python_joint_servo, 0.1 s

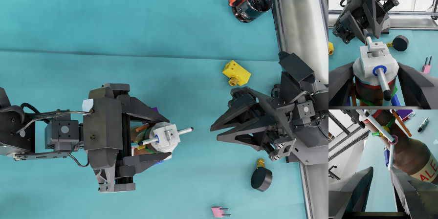R joints -5 -7 76 -16 -65 44, -35 -136 145, -18 98 -9, 78 9 -62, 17. L joints -7 6 44 -8 -47 5, -45 -18 174, -3 -99 -10, -100 3 1, 44. Camera -114 199 696, 19 -38 -90, -9 -92 37
right.servo_j([-0.089, -0.121, 1.330, -0.271, -1.131, 0.761])
right.gripper.move(0.017)
left.servo_j([-0.127, 0.108, 0.774, -0.147, -0.818, 0.080])
left.gripper.move(0.044)

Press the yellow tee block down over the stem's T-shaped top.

right.servo_j([-0.150, -0.164, 1.243, -0.267, -0.802, 0.736])
right.gripper.move(0.022)
left.gripper.move(0.000)
